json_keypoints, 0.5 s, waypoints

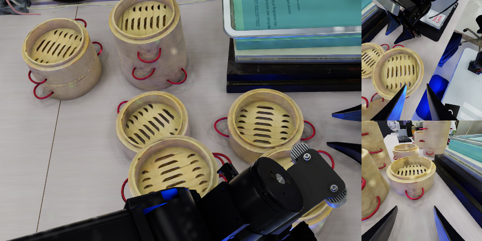R 378 -194 38, 26 92 -30, 96 -28 -2, 57. L 193 -87 142, 34 -56 -76, -85 -52 1, 37. Camera 1 0 725, 50 10 -86, 3 -100 -9
{"right": {"points": [347.0, -304.4, 73.4, 341.3, -183.6, 38.3, 414.9, -204.8, 36.8]}, "left": {"points": [152.5, -19.9, 233.0, 168.7, -102.1, 142.6, 217.1, -72.3, 142.0]}}

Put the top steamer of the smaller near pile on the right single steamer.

{"right": {"points": [358.6, -300.5, 71.1, 342.6, -180.2, 37.8, 416.9, -194.5, 36.4]}, "left": {"points": [155.1, -33.0, 229.6, 166.8, -113.2, 136.6, 216.3, -85.8, 136.5]}}
